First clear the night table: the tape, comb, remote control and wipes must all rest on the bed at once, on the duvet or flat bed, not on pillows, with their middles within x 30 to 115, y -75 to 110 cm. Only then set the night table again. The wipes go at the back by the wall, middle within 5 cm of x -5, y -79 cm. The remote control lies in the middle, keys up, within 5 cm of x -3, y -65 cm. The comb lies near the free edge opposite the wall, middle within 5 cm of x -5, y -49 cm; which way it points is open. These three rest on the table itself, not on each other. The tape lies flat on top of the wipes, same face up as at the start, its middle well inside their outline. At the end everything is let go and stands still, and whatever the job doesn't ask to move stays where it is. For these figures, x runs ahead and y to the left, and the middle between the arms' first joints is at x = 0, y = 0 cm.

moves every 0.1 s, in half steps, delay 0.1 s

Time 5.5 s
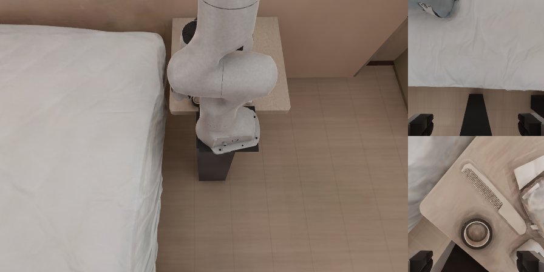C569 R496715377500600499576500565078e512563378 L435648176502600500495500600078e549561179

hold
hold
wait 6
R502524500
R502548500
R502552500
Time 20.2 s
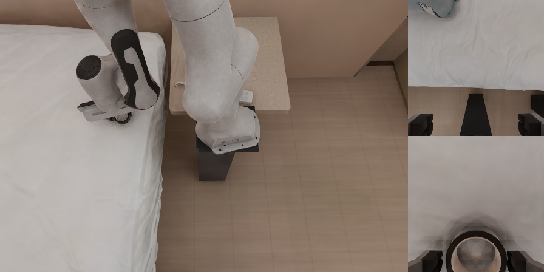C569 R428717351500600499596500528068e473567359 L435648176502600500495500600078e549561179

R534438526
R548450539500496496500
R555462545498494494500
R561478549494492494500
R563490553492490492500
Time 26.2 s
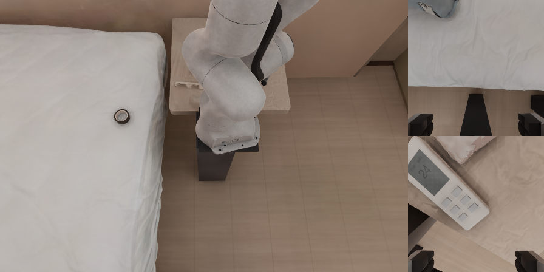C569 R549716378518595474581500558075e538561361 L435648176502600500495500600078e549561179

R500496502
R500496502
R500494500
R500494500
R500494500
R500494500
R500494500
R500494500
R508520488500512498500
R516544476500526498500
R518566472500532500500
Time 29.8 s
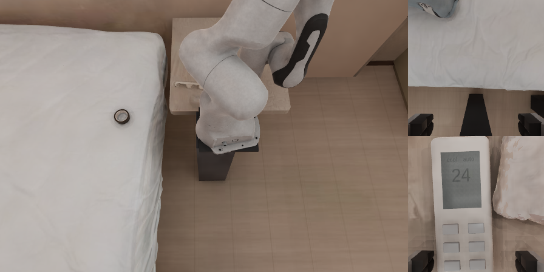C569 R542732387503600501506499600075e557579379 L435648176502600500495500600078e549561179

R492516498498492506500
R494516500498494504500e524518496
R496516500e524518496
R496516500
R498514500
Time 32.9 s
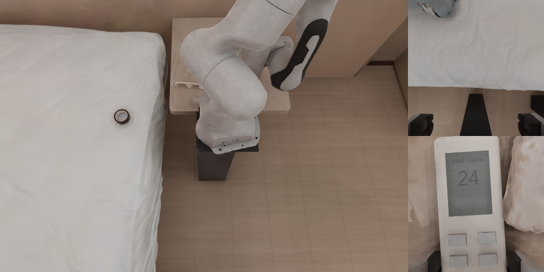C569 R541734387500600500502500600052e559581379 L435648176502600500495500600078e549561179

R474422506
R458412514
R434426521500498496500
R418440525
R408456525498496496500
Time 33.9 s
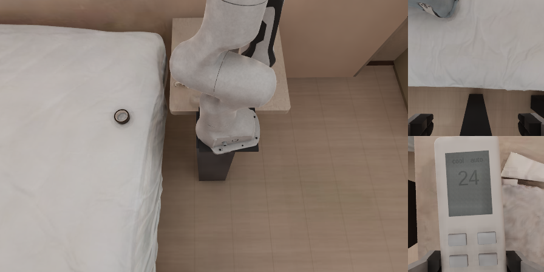C569 R518717394502600497502503600052e528565379 L435648176502600500495500600078e549561179

R414474511504496490500e418470459
R414476507506496488500
R412478505508496486500
R414480503510498486500
R412482503510498488500
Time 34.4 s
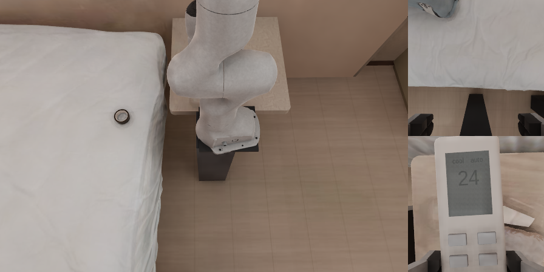C569 R500713397506600500500500600052e514561374 L435648176502600500495500600078e549561179

R410482501510500490500
R408484501508502492500
R406486499506502494500
R406486497502502498500
R406488497
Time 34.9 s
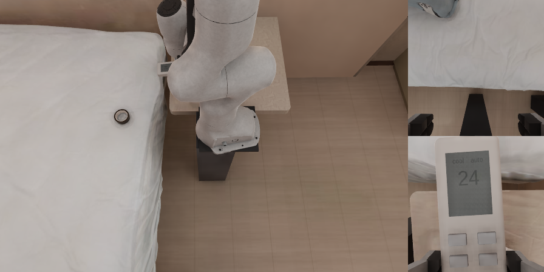C569 R483710398509600504500496600052e506559367 L435648176502600500495500600078e549561179

R408488495496498500500
R408490495494496500500
R404492493494496502500
R400494493494496502500
R396496491494496502500
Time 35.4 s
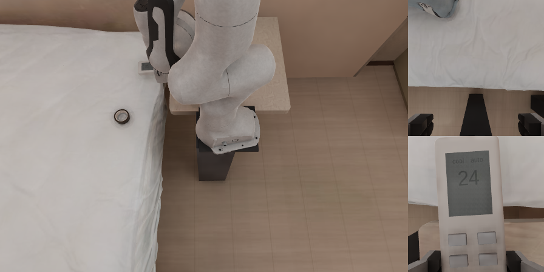C569 R466708397506600501501498600052e500558363 L435648176502600500495500600078e549561179

R394500489494496504500
R390506487496496504500
R386514483494498504500
R384524481494500504500
R386534479492502504500
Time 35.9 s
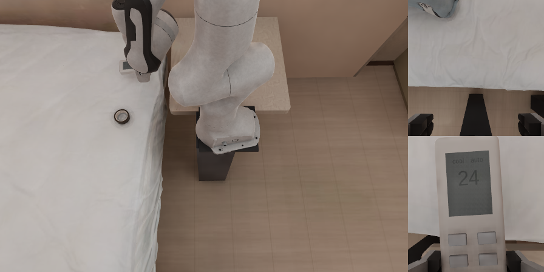C569 R450705396503600503497497600052e496558361 L435648176502600500495500600078e549561179

R406536481492502502500
R426548485492502502500
R442554491494502500500
R456552494494504500500
R460554494494504500500
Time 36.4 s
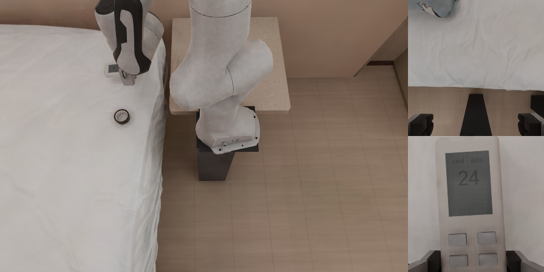C569 R439707394501600502497498600052e491561366 L435648176502600500495500600078e549561179

R462554492
R466546492
R470546492
R472544492
R476538492
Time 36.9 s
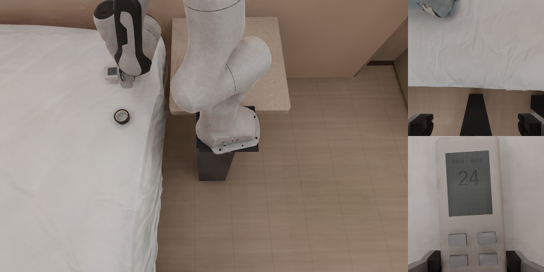C569 R436712394501600501498499600052e487564371 L435648176502600500495500600078e549561179

R476538492
R476538492
R476538492
R476538492
R476538492
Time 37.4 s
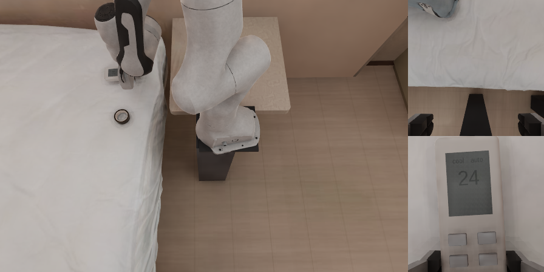C569 R436714394501600501498499600052e485565372 L435648176502600500495500600078e549561179

R478536492
R478534492
R478530492
R478528492
R478528492
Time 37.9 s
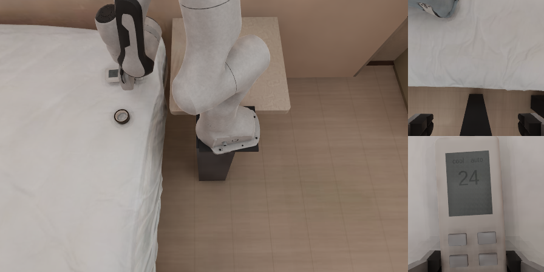C569 R436715394501600501498499600052e483567373 L435648176502600500495500600078e549561179

R478528490
R482526490
R488524492
R496518494
R500508498
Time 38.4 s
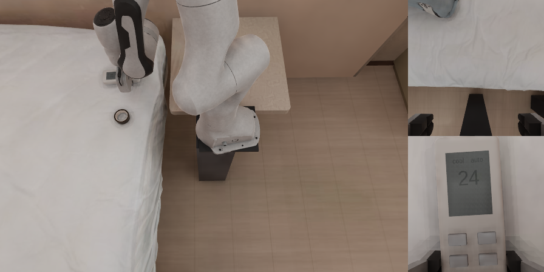C569 R433718393501600500498500600052e481569376 L435648176502600500495500600078e549561179

hold
R504494500
R504494500
R504494500
R504494500
R504494500
R504494500
R504494500
R504494500
R504494500
R504466500502502500522
R506436502502504500522
R518422502502518498515
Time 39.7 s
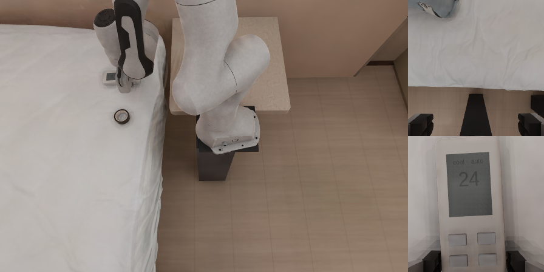C569 R433718393500600500499500600066e481569376 L435648176502600500495500600078e549561179

R534418504502530498500
R550440505502540496500
R558464501502546496500
R560482499500550498500
R554494497500554498500
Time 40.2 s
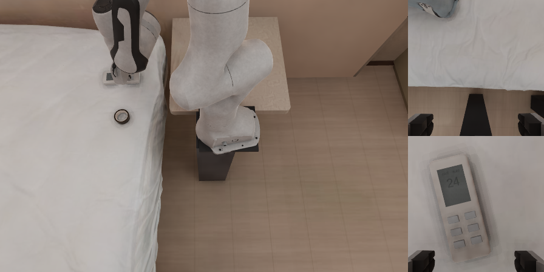C569 R437708395500600501521499598074e490562368 L435648176502600500495500600078e549561179

R550496499500556502500
R544496502500558504500
R540496502500558506500
R538496504500556506500
R536494506500556508500
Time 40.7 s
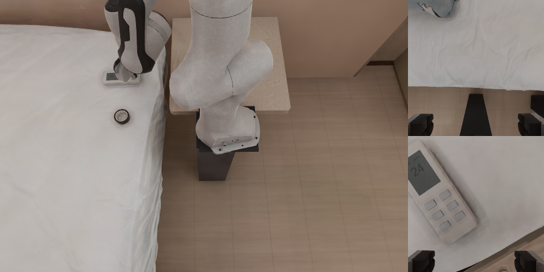C569 R445708396501600501553499585074e493560366 L435648176502600500495500600078e549561179

R534494510502556508500
R532494514502558510500
R530496516502558510500
R526498518502558510500
R524498522502556510500
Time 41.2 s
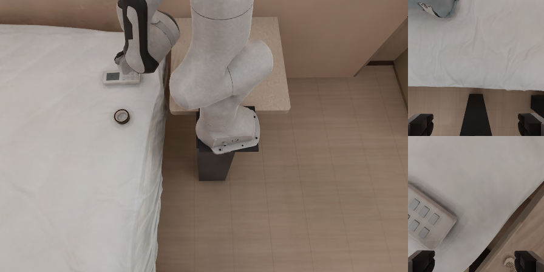C569 R451708399497600501579502561074e494560366 L435648176502600500495500600078e549561179

R522500524502556508500
R520502526502556508500
R518504526502556508500
R516504524502556508500
R516506522500556508500
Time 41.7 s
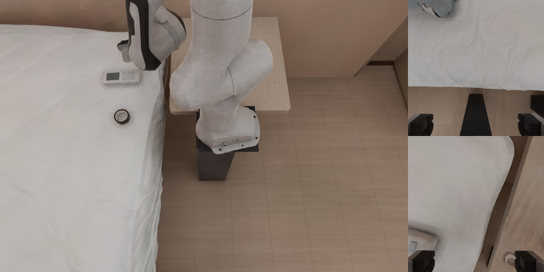C569 R455707405493600505595505529074e495560366 L435648176502600500495500600078e549561179

R516508522500558506500
R522510520500558504500
R526512518500556502500
R528514512500554500500
R528516508500552498500
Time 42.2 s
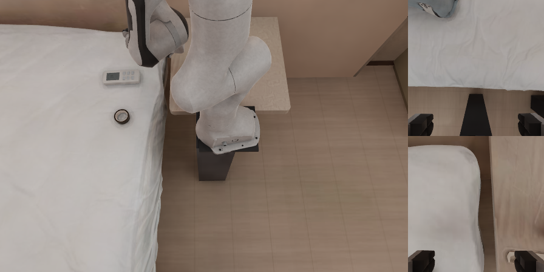C569 R459707410493599508599508494074e494560366 L435648176502600500495500600078e549561179

R528516502502548494500
R528516498502544492500
R528516494504540490500
R528516492502536490500
R532516492502536488500
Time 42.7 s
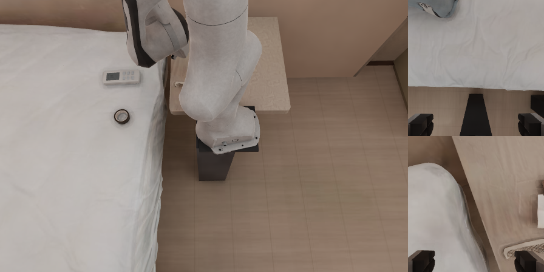C569 R464707411498599511594506465074e490560362 L435648176502600500495500600078e549561179

R536516492502536486500e440512467
R540516492502538482500e434514459
R540516490502536480500
R546514493502540476500
R552512493504546474500
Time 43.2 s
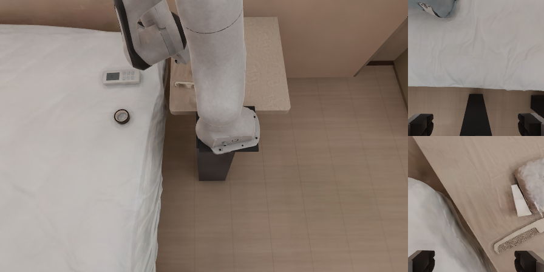C569 R470708408506599510583500444074e485560356 L435648176502600500495500600078e549561179

R554510493504550472500
R554508495506550470500
R554506499508550470500
R552506503510550470500
R548504511510550470500
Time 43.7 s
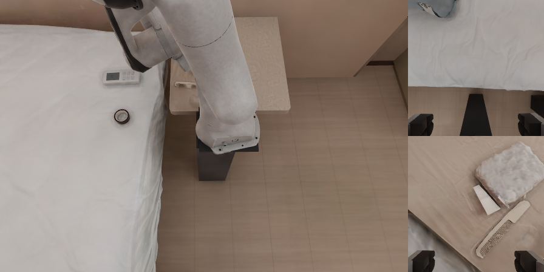C569 R478709404521598504561490421074e477562348 L435648176502600500495500600078e549561179

R544504516510550472500
R538502524512552474500e407558441
R536504530512552474500e407564447
R532504534512552476500
R530506540514550476500
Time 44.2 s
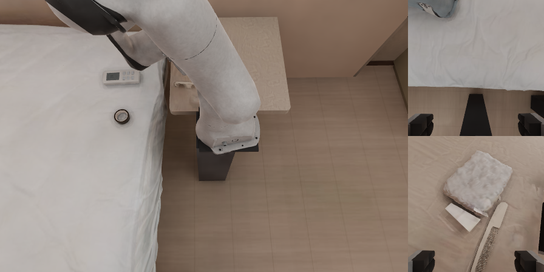C569 R486710404533594496529486405074e467567342 L435648176502600500495500600078e549561179

R527508544514552478500
R527512546514552480500
R527514546514552482500
R526516544512546484500
R520514538510538486500e428574495
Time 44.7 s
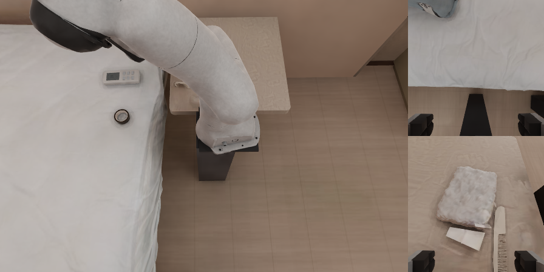C569 R491711409540591491496492400074e458575341 L435648176502600500495500600078e549561179

R514514532508530488500e432572491
R510514530508524488500
R508514530508520488500
R508516530508518490500
R508516530506518492500
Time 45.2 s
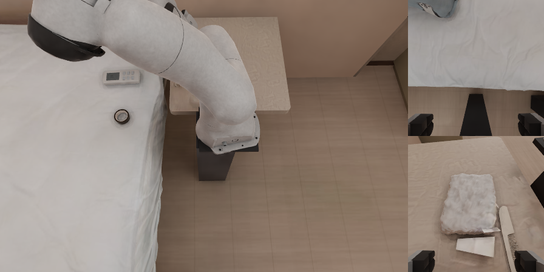C569 R493712413543589487477497403074e451581342 L435648176502600500495500600078e549561179

R506516526504516494500e450566493
R504514520502512496500e454560489
R502512516502506496500
R502510516
R500510512
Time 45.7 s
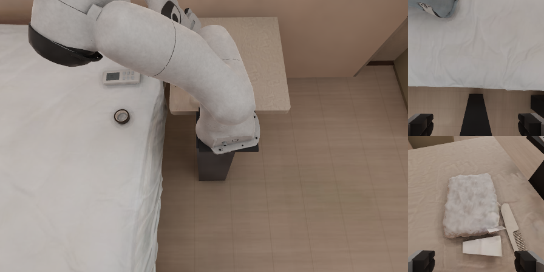C569 R494713415543589485468499405074e448586342 L435648176502600500495500600078e549561179

R498510510
R500508508
R504506508
R504502504
hold
